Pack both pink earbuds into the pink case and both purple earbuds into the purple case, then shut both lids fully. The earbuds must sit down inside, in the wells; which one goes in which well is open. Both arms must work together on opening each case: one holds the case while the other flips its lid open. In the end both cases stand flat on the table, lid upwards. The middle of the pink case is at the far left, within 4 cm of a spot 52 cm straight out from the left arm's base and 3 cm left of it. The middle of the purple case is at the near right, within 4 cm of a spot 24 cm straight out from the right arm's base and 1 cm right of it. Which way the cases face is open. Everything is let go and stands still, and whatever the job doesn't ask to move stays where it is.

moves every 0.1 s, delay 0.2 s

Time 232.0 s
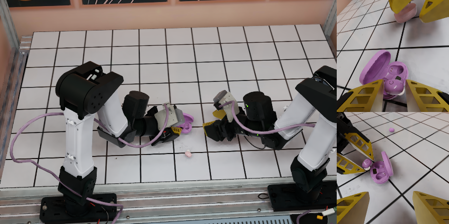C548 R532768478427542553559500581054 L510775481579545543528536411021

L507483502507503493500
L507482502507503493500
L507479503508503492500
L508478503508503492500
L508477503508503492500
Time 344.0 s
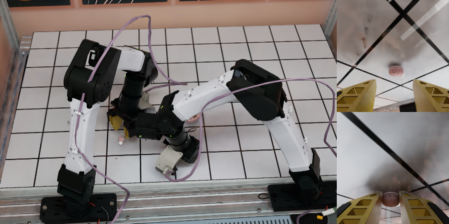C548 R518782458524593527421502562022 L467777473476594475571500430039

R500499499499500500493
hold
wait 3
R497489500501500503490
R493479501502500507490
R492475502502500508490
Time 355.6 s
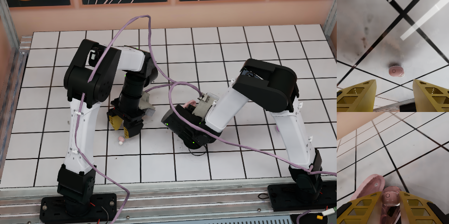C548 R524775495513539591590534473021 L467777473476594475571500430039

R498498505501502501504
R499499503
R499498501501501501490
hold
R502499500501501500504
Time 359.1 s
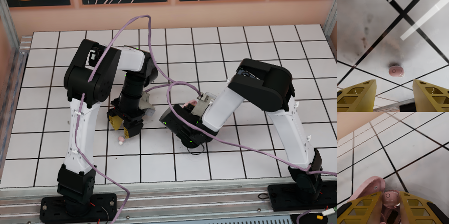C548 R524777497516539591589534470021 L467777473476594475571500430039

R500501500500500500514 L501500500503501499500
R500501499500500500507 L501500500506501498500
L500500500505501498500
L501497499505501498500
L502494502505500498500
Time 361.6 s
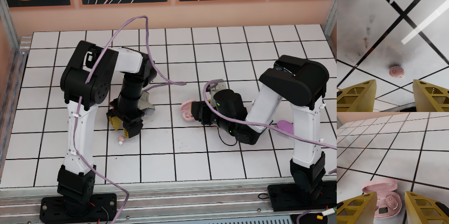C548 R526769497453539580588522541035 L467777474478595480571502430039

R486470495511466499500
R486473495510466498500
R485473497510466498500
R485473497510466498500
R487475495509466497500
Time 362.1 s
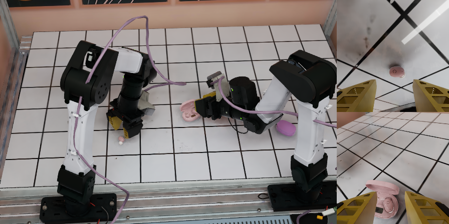C548 R526768499432539562571515569035 L467777474478595480571502430039

R489478494509466497500
R491479493508467497500
R492482492507467496500
R493486490506467495500
R495491489505467495500
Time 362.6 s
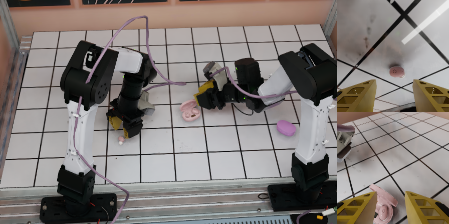C548 R524763503416541535541505591035 L467777474478595480571502430039

R497498487503467494500
R500503486501468494500
R501504484500468494500
R502502483499468494500
R503501482498468494500
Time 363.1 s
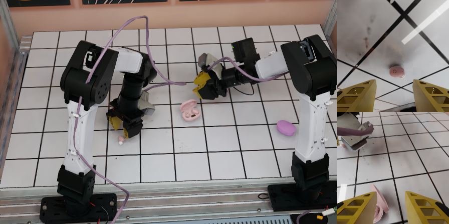C548 R522761506412547511511496599035 L467777474478595480571502430039

R504501480497469495500
R506501477496469495500
R507501475495470495500
R508499475494471495500
R508500474493479496500
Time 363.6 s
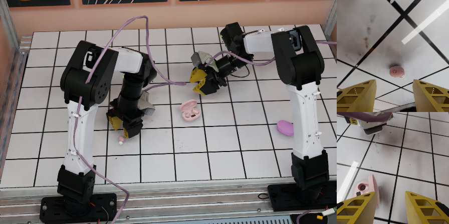C548 R522763509419557484474490596035 L467777474478595480571502430039

R509502474491487497500
R508504474490493497500
R505502481491496499500
R502501486492497499500
R501501488492498499500
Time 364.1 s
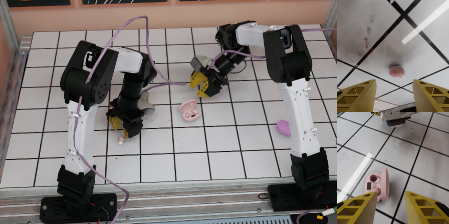C548 R523765506427560467455494589035 L467777474478595480571502430039

R501499489493499500500
R501497490494499500500
R500495490494500500500
R500495490494500500500
R500495490494500500500
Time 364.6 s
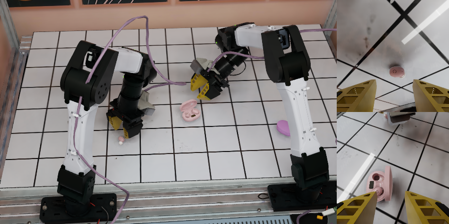C548 R524767505428560465453496588035 L467777474478595480571502430039

R501495490494500500500
R501495491494500500500
R500495493495500501500
R499496495497500501500
R498496498
R498497499
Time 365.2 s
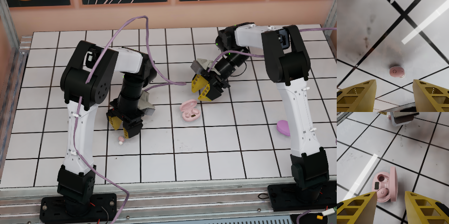C548 R525766503429559462453501588035 L467777474478595480571502430039

R499498500
R499498501
hold
hold
hold
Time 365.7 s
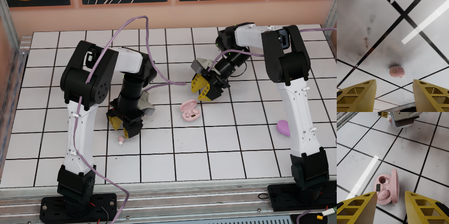C548 R524766503428558462454501589035 L467777474478595480571502430039

L499505497498500501500
L498509495496500501500
L497511493495500502500
L498511494495500502500
L499510496496500501500
L499509498496500501500
L500506499
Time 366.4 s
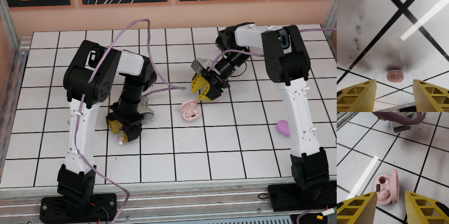C548 R524766502428558462454501589035 L466780472475593475571500430039

L501506500498500501500
L502506500498500501500
L501505501
L502502503
L502502503
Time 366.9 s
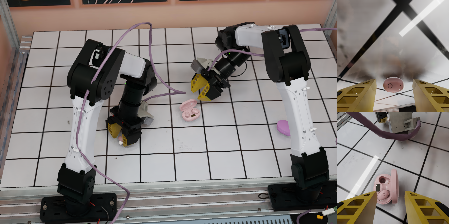C548 R524766503428558462454501589035 L465783470473592471571499430039

L502502503
L502502503
L502502503
L502502503
L502502503
L504501505
L506500507502500499500
L506500508
L506500508503500498500
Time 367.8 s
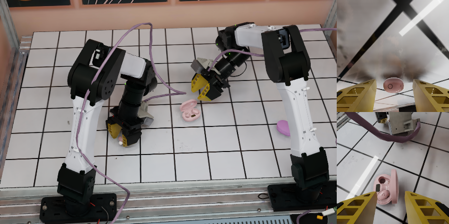C548 R524766503428558462454501589035 L465783470473591470571498430039

L506500508503500498500
L506500508503500498500
L506500508503500498500
L506500508503500498500
L506500507
L504500504
L503500502
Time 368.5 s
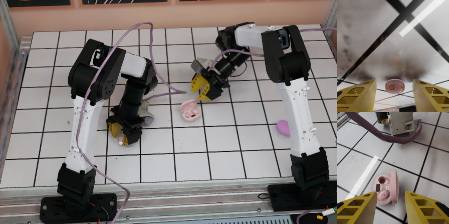C548 R524766503428558462454501589035 L466783472473592471571499430039

hold
hold
L501500501500500500493
L501500501500500500493
L500500500500500500486
L499500498499500500486
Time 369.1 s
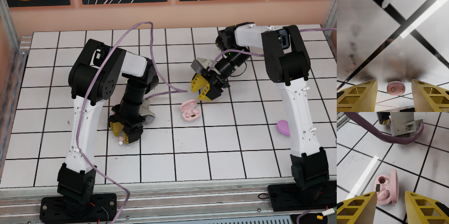C548 R524766503428558462454501589035 L466783473474593473571499430034

L499500497499500500487
L499500497499500500493
L499500497498500500495
L499500497498500500495
L499500497499500500495
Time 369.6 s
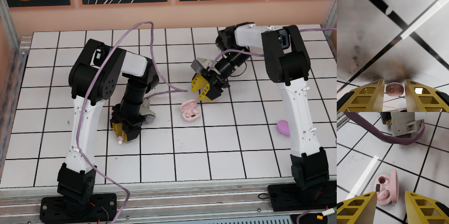C548 R524766503428558462454501589035 L466783473474593474571500429019

L499500497499500500505
L499500497
L499500497
L499500497
L499500497
L499500497
L499500497
L499500497
L499500497
L499500497
L499500497499500500514
L499500497499500500510
L499500498499500501505
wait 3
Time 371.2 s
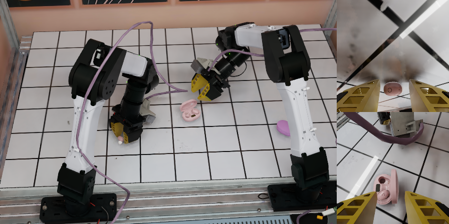C548 R524766503428558462454501589035 L466783473474593472571499430030

L497499499
L496498498499500501500
L496498498
L496498498
L497498497
L497498497
L497498497
L497498497
L497498497
L497498498
L496497498
L496495498
L497495498
L498496498
L498495499
L498496499
L498496500
L499497500
L499498501
L500499501
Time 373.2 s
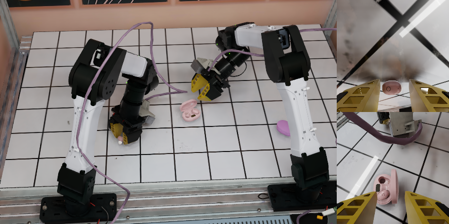C548 R524766503428558462454501589035 L466783472473592471571498430030

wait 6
L500499501500500500493
L500499501500500500493
L500499501500500500487
L500499501500500500490
L500499501500500500493
L501499501500500500494
L501499501500500500494
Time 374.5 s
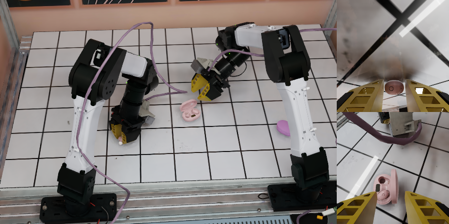C548 R524766503428558462454501589035 L466783471473592471571498430021

L501499501501500500504
L501500502
L501500502
L501500502
L501500502
L501500502
L501500502
L501500502
L500500502
L500500502
L501500502
L501500502
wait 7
L502491505504500498500
L504483508507500496500
L504480509508500496500
L504479509508500496500
L503487505505500497500
L501494501
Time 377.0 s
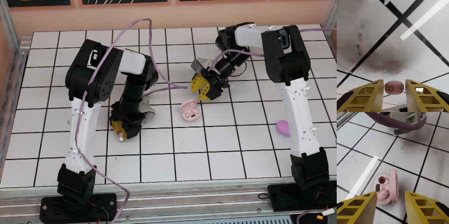C548 R524766503428558462454501589035 L467778474476595477571501430021

L500497499
L500498499
L500498499
L500498499
L500498499
L500498499
L499499498
L499500498
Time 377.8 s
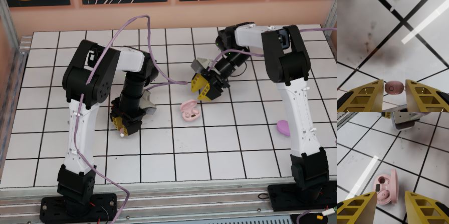C548 R524766503428558462454501589035 L467777475477595480571502430021

L499501498
L499501498
L499501498
L499501498
L499501498
L499501498
L499501498
L499501498
L499501499
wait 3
L501489503504500498500
L503478506509500496500
L504468509513500494500
L504463510515500493500
L507468509516503493500
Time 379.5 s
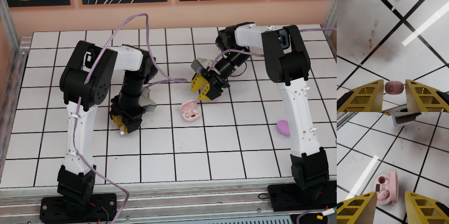C548 R524766503428558462454501589035 L468773475480597484571504430021

L510473508518506493500
L515477509520508492500
L521477514523510491500
L527477519525512491500
L530477521526512491500
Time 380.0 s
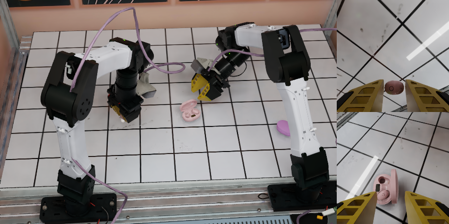C548 R524766503428558462454501589035 L470760476489599505570511429021

L533479523526512491500
L536479524527512491500
L541479526528513490500
L545479527528513490500
L550481528529514490500
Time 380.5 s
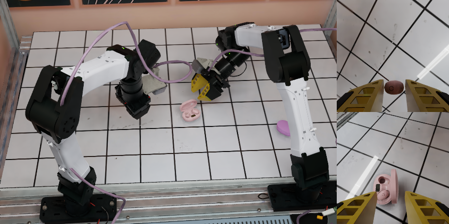C548 R524766503428558462454501589035 L479754477502596529561522424021

L554482530529514490500
L542484527524510491500
L544485528524509491500
L548488529524510492500
L546490525522510493500
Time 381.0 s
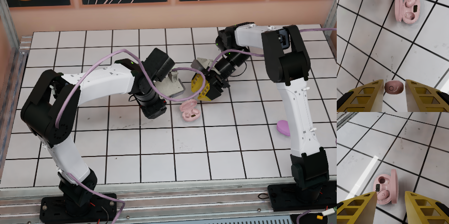C548 R524766503428558462454501589035 L493753481516585550549537421021

L548497526522511494500
L549504526522511494500
L546505524520510495500
L546508523521512495500
L545508523522512494500
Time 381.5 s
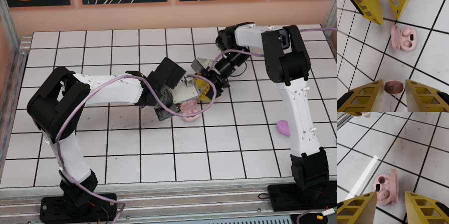C548 R524766503428558462454501589035 L505756484525576559539548422021

L542508521521512494500
L537508518519511495500
L533502518518510494500
L529500516517508494500
L526499514515507494500
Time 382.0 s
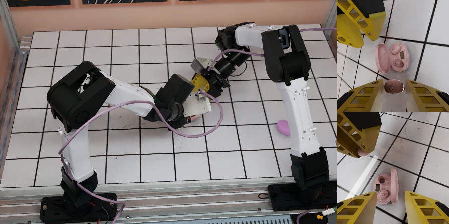C548 R524766503428558462454501589035 L514766487533569564527559424021

L524499511513506494500
L521494510511505494500
L518495509509503494500
L516496507507502495500
L514500506506502496500
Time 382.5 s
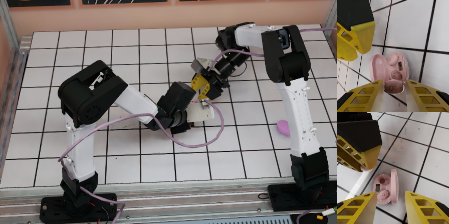C548 R524766503428558462454501589035 L518770489538563568522565427021

L512502505505502497500
L512502505504502497500
L512501505504501497500
L513499505505501496500
L513498505505501496500
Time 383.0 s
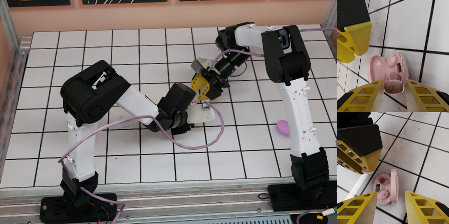C548 R524766503428558462454501589035 L518771489538563567520565427021

L513496506505501495500
L513496506505501495500
L513496506505501495500
L513496506505501495500
L512495505505501496500
L510491505505501495500
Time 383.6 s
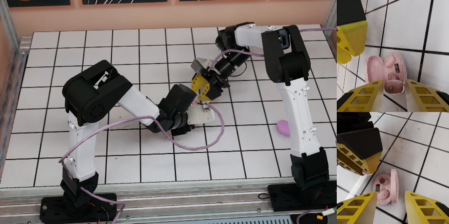C548 R524766503428558462454501589035 L519773489538564567520565427021

L507489506504500496500
L505492505503500497500
L502495503
L501497503
L500498502
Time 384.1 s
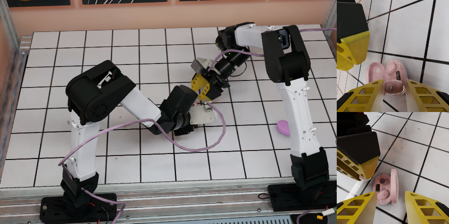C548 R524766503428558462454501589035 L521772490541560569521567429021

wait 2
L497501504500499500500
L495503506500498501500
L495504507
L495504507
L494503508499498500500
L495503508499497500500
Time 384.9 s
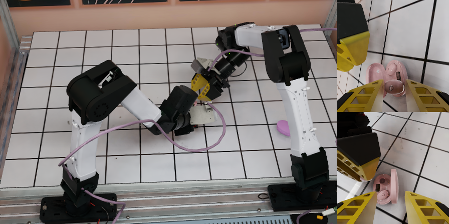C548 R524766503428558462454501589035 L521772490540560569521567429021

L495504508
L496505508499497501500
L497503508
L498500508
L498499506
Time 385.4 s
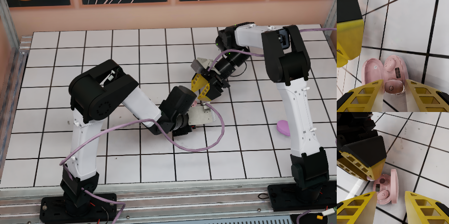C548 R524766503428558462454501589035 L519775492538562569521567429020

L498498506
L499498506
L498498506
L498498506
L499499505
L500499502
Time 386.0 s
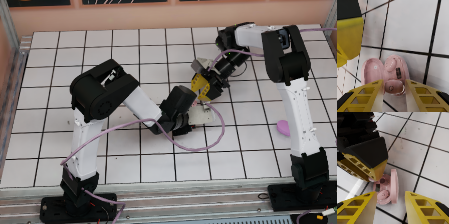C548 R524766503428558462454501589035 L519775493537562569522567429020

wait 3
L499501501
L499501502
L498502502
L499503502499500500500
L500504501
